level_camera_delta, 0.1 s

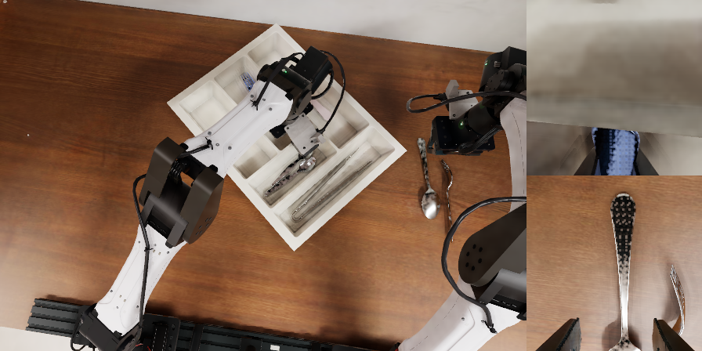R 371 660 242, 0 100 2, 100 0 -1, 37. L 50 725 335, 1 97 24, -76 17 -62, 16. Camera 747, 0 96 27, 100 0 0

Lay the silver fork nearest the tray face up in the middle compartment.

R500502499500500500501 L500503499499500500484
